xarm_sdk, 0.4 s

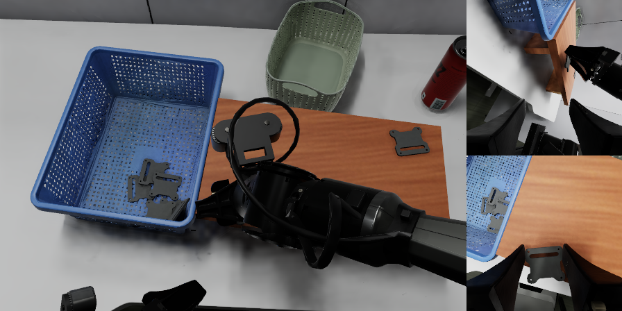R 241 4 143, 43 14 -89, 27 -96 -2, 50. L 92 70 145, 66 -60 -44, 33 -29 90, 57. Camera -2 11 691, 48 2 -88, 5 -100 0
right.set_servo_cartesian([240.7, 3.6, 142.8, -178.6, -27.1, 14.8])
right.set_gripper_position(421)
left.set_servo_cartesian([92.2, 69.6, 145.3, 116.4, 0.3, 47.9])
left.set_gripper_position(486)

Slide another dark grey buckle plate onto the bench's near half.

right.set_servo_cartesian([237.5, 14.9, 136.6, -179.7, -26.8, 14.6])
right.set_gripper_position(377)
left.set_servo_cartesian([92.3, 69.7, 145.3, 116.5, 0.3, 47.9])
left.set_gripper_position(491)
